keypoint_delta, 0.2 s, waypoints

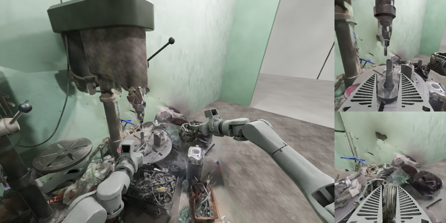R 173 439 738, -39 45 80, 90 2 42, 35. L -143 459 579, 5 21 98, 100 0 -5, 59. Base. Camera 546, 1 42 91, 100 -1 0

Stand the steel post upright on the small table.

R500500500531501514468500485 L498503509502500500493501499 B500500500
